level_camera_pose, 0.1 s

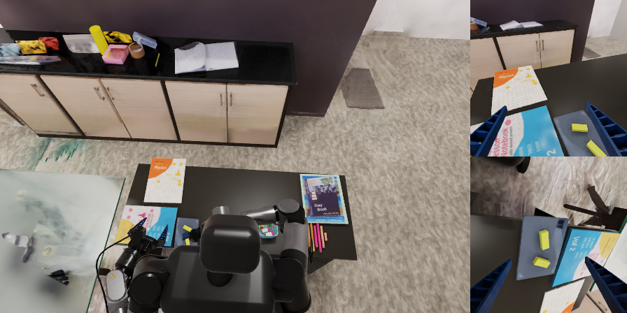R -177 1273 340, -50 87 2, -84 -48 -24, 100. L -337 1174 374, 31 26 91, 95 -1 -32, 101. Camera 1379, 1 85 53, 100 -1 0
R456818335450587502416452476100 L416793343531526591595499468101

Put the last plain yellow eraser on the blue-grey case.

done
